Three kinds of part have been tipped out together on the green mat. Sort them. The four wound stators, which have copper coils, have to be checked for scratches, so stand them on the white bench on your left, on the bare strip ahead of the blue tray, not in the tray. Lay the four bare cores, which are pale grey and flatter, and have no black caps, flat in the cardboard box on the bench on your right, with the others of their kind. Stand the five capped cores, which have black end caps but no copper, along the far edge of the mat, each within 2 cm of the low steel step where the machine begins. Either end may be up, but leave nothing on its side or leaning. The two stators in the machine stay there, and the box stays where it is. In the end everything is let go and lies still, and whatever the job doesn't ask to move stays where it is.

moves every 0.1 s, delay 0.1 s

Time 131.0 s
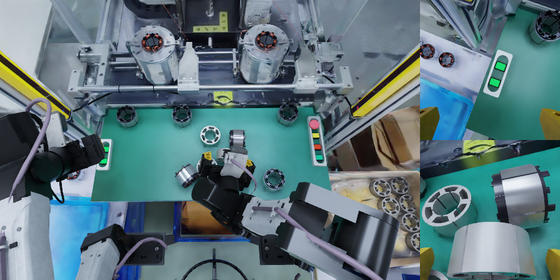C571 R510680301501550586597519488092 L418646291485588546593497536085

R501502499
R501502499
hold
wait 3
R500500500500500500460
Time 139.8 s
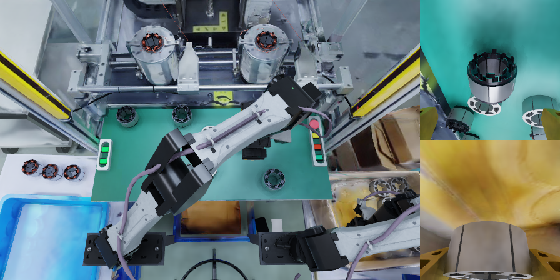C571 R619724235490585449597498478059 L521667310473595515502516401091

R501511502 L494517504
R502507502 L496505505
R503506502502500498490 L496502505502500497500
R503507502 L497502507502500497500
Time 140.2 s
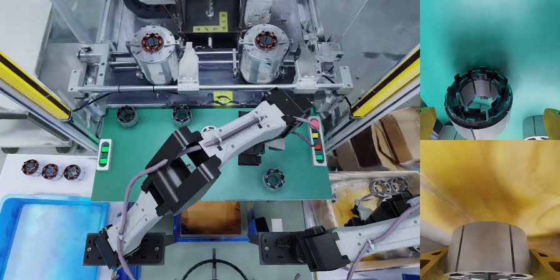C571 R619727235490585449597498478059 L520675309472595515500515401091

R501507502 L495501507502500498500
R499506501 L496496508502499497500
R500505502 L496496509502499497500
R501505502 L496496509502499497500
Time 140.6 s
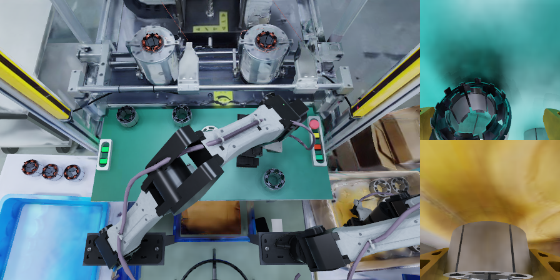C571 R619728235490586449597498478059 L520679309472595515499515401091

R502506502 L496496509502499497500
R501506502 L496497508502499497500
R501506502 L496497508502498497500
R501505502 L497495508502498498500
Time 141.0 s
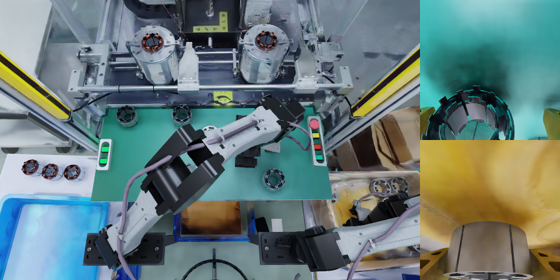C571 R619730235490586449597498478059 L519682310472595515499515401091

R502504502 L498492508502498498500
R502502503 L499491508502499497500
R502502503 L499491508502499497500
R501501502 L498491508502499497500
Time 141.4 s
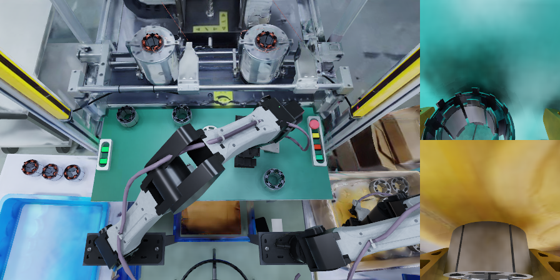C571 R619731235490586449597498478059 L519683310472595516498516401091

R501501502 L498490507501498498500
R500501502 L498490506
R499501502 L501491505502499497500
L503491503502500497500
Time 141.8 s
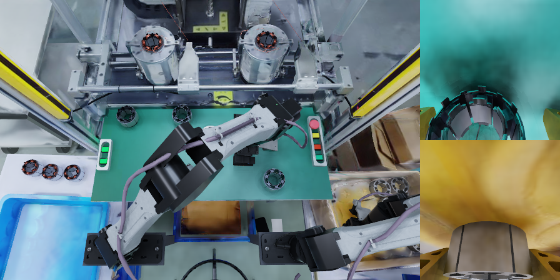C571 R620731236491586450597497477059 L518683312472595515500516401091

L503491501
L502495500
hold
hold
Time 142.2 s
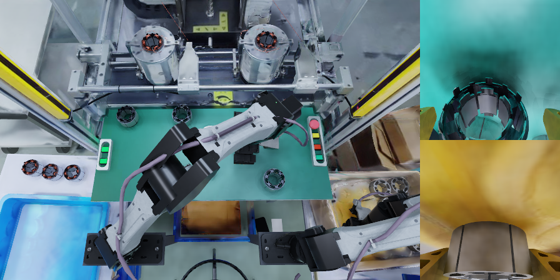C571 R620731236491586450597497477059 L518680312474595517500517402091

hold
R499500500500500501527 L501501500500500500460
R499500500500500501527 L501501499499500500460
R499500500500500500523 L500501499499500500460
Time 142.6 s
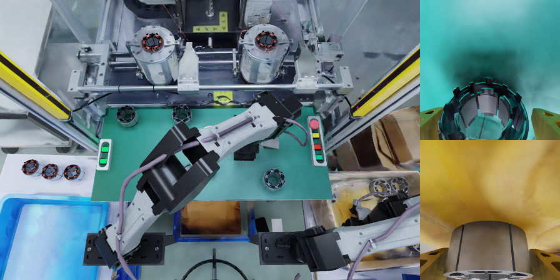C571 R620731236491586450597497477074 L518680312474595517500518402065

L500502499499500500460
L501502499499500500460
L500501499499500500460
R503492503501500499500 L504489502501500498490
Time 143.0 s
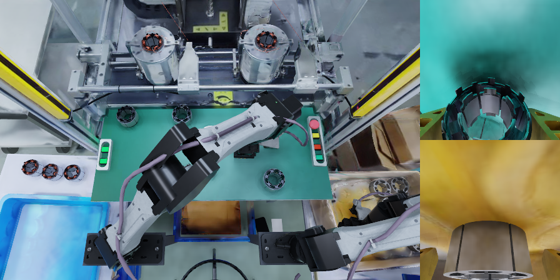C571 R620731236491586450597497477086 L518680312474595517500518402059

R507484507502500497500 L508476504502500497490
R509473511502500497500 L508462505502498495490
R513463515502500495500 L509452507503497492490
R512457520504500494500 L509459508503491487490
R508456524506501493500 L508466509504486482490
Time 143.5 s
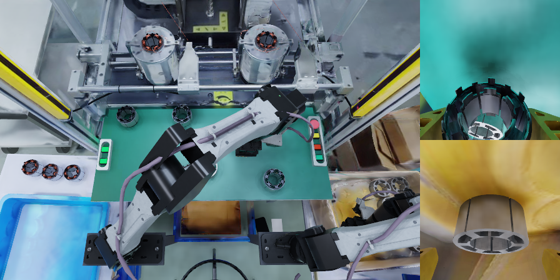C571 R620722238490586450598498478086 L519672312477596515502516401059

R505468520506502494500 L507475508504487484490
R499471521507502495500 L505482506503485484490
R492469522509503497500 L503490502501484484490
R493473520508502497500 L502493501501486487490
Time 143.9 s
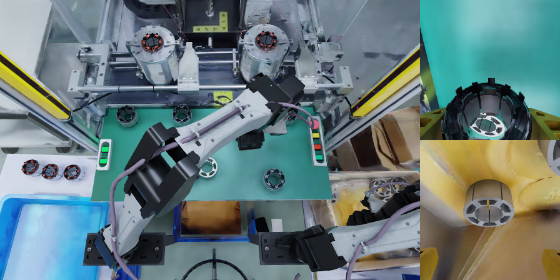C571 R620713242492588453598497478086 L521668314489598516515518403059

R495471523510503495500 L501492501501485486490
R489469524510503497500 L503491502503483483490
R488475520509503498500 L503490501502486486490
R491474523511503496500 L502489501502485485490
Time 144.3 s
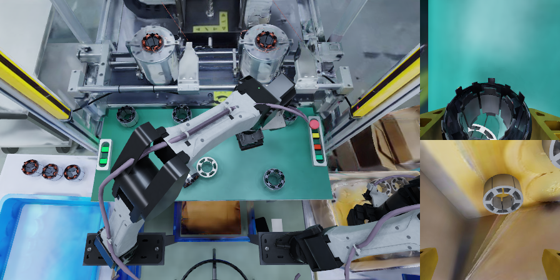C571 R617704246493591459597497477086 L522669315501598517530516406059

R486471524511503497500 L504491503504483482490
R482466528513503497500 L503491504505480480490
R485465531515504495500 L501491503504479480490
R485467531515504495500 L502491503505479480490
